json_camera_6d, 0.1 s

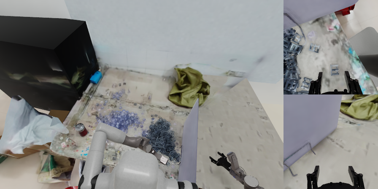R 548 458 1024, -33 -25 91, 91 -34 24, 70. L 131 564 1124, 40 76 51, -57 64 -51, 52. Camera 1290, 1 -62 -78
{"right": {"position": [0.548, 0.458, 1.024], "rotation": [-0.249, -0.907, -0.340, 0.909, -0.340, 0.241], "gripper": 0.070}, "left": {"position": [0.131, 0.564, 1.124], "rotation": [0.715, 0.085, -0.694, -0.570, 0.645, -0.509], "gripper": 0.052}}

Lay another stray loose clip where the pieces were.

{"right": {"position": [0.548, 0.458, 1.024], "rotation": [-0.249, -0.907, -0.340, 0.909, -0.340, 0.241], "gripper": 0.070}, "left": {"position": [0.133, 0.573, 1.132], "rotation": [0.716, 0.085, -0.693, -0.569, 0.645, -0.510], "gripper": 0.047}}
